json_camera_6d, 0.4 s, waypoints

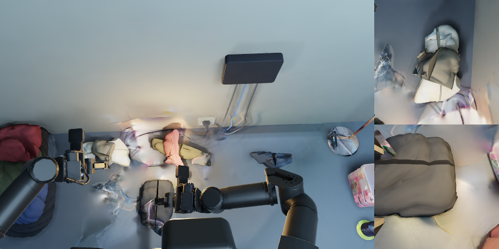R -86 323 1257, -43 31 84, 90 19 39, 78. L -366 163 1162, -3 16 99, 100 -8 4, 107. Camera 1328, 0 -41 -91
{"right": {"position": [-0.086, 0.323, 1.257], "rotation": [0.042, -0.930, 0.365, 0.900, 0.195, 0.391], "gripper": 0.078}, "left": {"position": [-0.366, 0.163, 1.162], "rotation": [-0.088, -0.984, 0.153, 0.996, -0.083, 0.040], "gripper": 0.107}}

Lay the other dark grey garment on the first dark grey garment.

{"right": {"position": [-0.089, 0.336, 1.281], "rotation": [0.040, -0.929, 0.368, 0.900, 0.194, 0.391], "gripper": 0.078}, "left": {"position": [-0.366, 0.162, 1.162], "rotation": [-0.088, -0.984, 0.154, 0.996, -0.083, 0.039], "gripper": 0.107}}
